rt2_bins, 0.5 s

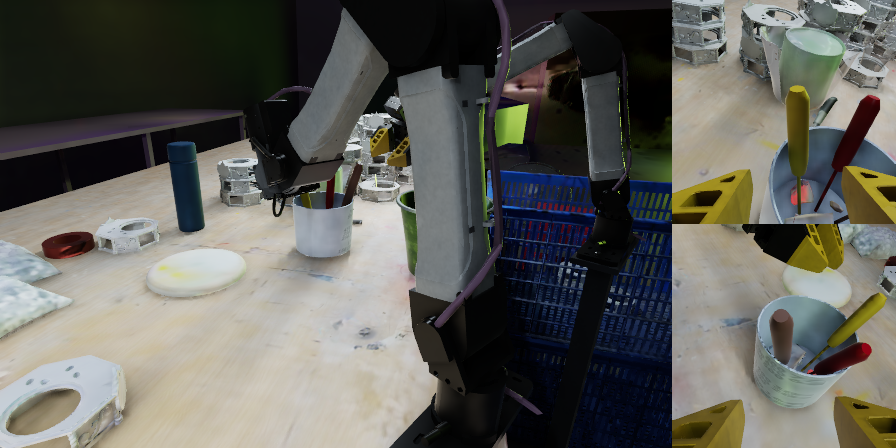R 384 -45 182, 13 90 -41, 97 -3 23, 43. L 448 147 157, 64 -72 -28, -67 -70 25, 43. Camera -124 629 342, 65 -68 -35, -72 -69 0

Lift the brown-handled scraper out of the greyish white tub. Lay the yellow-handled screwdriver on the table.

0 129 132 125 126 131 128 142 128 128 129 127 127 128 142
